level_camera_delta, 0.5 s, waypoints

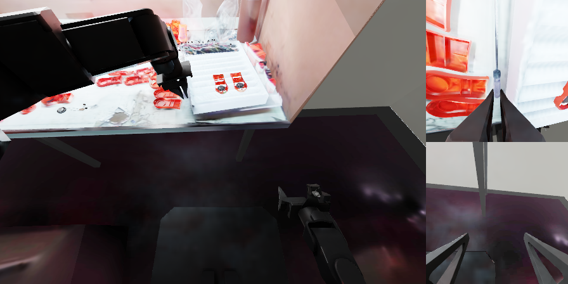R 285 520 105, 7 55 83, 99 -14 1, 99. L -100 339 382, 18 98 4, 97 -18 18, 11. Base. Camera 353, -1 87 50, 100 1 0

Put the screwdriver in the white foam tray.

R500500500500500500500 L500474501498499500489 B500500500
